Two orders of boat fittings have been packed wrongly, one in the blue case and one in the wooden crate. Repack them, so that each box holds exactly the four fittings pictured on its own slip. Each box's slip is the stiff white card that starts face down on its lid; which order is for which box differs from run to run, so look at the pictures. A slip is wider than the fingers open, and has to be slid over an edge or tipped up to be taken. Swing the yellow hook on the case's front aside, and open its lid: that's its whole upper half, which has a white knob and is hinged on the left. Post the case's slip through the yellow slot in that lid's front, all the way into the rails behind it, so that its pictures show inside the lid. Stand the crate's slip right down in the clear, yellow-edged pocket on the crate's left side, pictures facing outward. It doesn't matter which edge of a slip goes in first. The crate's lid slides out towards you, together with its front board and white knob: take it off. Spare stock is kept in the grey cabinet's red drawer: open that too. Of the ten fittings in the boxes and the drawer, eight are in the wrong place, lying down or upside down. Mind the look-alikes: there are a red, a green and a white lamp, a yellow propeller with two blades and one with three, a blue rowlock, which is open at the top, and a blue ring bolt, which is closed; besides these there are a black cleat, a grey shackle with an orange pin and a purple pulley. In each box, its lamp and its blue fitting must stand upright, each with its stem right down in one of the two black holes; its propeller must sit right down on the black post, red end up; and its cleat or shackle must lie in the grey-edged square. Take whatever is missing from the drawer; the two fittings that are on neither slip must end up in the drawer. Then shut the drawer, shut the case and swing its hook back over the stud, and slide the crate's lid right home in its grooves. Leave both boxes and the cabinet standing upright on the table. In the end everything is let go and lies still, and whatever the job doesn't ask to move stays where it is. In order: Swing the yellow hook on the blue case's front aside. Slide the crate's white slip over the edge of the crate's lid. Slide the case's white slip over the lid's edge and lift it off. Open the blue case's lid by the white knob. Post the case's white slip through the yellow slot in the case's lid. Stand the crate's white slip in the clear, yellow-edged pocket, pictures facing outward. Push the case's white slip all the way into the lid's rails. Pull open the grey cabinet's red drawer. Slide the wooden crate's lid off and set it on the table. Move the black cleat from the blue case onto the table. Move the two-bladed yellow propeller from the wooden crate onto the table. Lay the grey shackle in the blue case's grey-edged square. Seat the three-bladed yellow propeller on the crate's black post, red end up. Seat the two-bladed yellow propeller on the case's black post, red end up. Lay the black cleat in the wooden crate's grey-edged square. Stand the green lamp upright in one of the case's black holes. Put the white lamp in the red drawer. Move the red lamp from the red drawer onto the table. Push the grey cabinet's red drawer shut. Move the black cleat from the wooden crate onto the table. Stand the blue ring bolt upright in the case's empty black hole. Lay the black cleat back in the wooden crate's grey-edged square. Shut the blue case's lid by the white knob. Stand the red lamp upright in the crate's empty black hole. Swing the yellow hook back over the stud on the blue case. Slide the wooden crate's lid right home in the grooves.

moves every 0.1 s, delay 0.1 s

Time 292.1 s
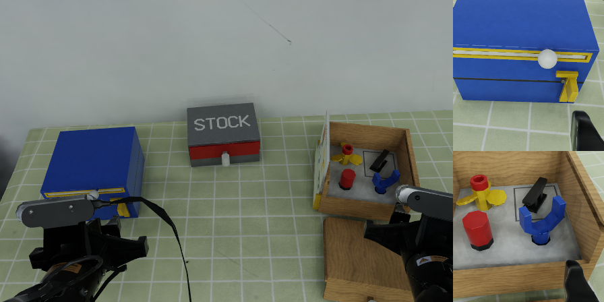C548 R565632330529545584594502466032 L454622324498553585600494507022

hold
hold
hold
hold
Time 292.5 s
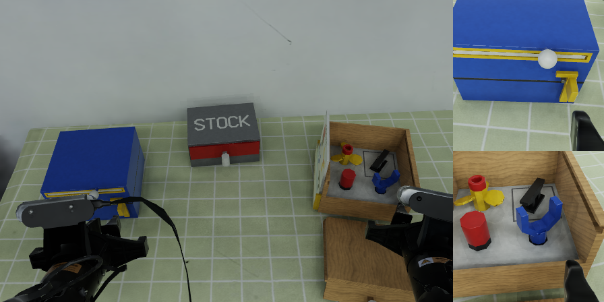C548 R566631330530545584594501466032 L454622324498553585600494507022

R484505498497494506500
R468509496495489513500
R445513490490482522500
R429515486486478527500
R421511479482476527500
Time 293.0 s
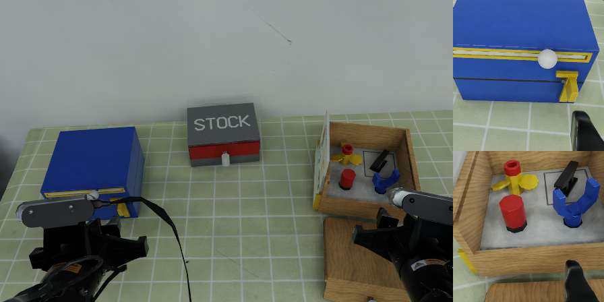C548 R555633328513552584596514477032 L454622324498553585600494507022

R418506475480475526500
R421498470478475523500
R426494465476475519500
R443492463475478511500
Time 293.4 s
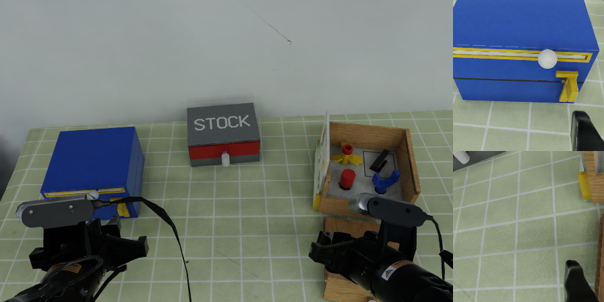C548 R530635318475568569592538496032 L454622324498553585600494507022

R460492463475481503500
R482495469478487496500
R497498474480492491500
R523503478480501483500
